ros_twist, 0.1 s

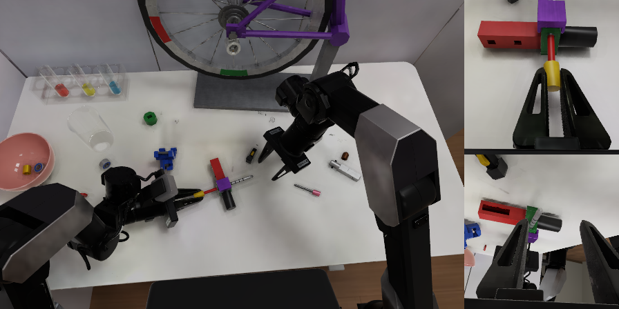R 333 -106 76, -19 44 -88, -85 -52 -8, 45. L 290 67 36, 26 -89 -38, -96 -28 0, 14. Camera 87 -3 696, 42 -3 -91, -7 -100 0

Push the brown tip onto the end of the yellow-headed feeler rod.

right_twist: {linear: {x: 0.052, y: -0.265, z: -0.019}, angular: {x: -0.38, y: -0.26, z: 0.64}}
right_gripper: {position: 0.049}
left_twist: {linear: {x: 0.000, y: 0.000, z: 0.000}, angular: {x: 0.00, y: 0.00, z: 0.00}}
left_gripper: {position: 0.000}
